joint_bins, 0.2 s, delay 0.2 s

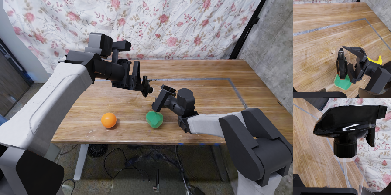R joints 19 116 62 48 -21 -51, 528 -39 125, 76 64 -9, 48 -46 75, 56. L joints -13 104 109 -49 27 0, 429 75 250, 53 -58 -62, -51 -80 31, 66. Camera 19 23 632, 68 1 -73, 0 -100 -1

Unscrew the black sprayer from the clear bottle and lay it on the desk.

128 126 127 126 128 127 120 128 128 131 124 128 128 224
